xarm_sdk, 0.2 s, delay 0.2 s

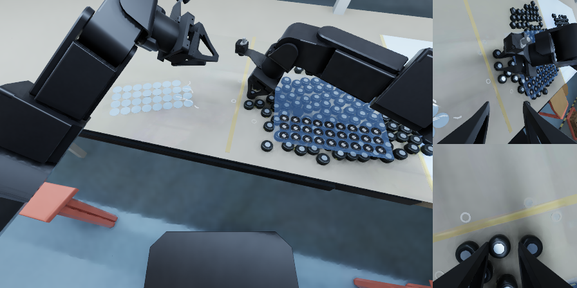R 628 -86 20, 19 30 -94, 87 -49 2, 36. L 589 42 150, 21 -74 -64, -49 -65 58, 40. Base. Camera 217 24 422, 50 0 -87, 0 -100 0
right.set_servo_cartesian([628.3, -86.2, 20.0, 179.0, -20.7, 61.0])
right.set_gripper_position(306)
left.set_servo_cartesian([589.4, 41.7, 149.6, 137.7, -29.9, -12.8])
left.set_gripper_position(341)
base.move(0.0, 0.0, 0.0)

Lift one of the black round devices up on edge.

right.set_servo_cartesian([625.1, -84.9, 11.1, 179.1, -20.5, 61.3])
right.set_gripper_position(316)
left.set_servo_cartesian([589.2, 41.5, 149.7, 137.7, -29.9, -12.8])
left.set_gripper_position(337)
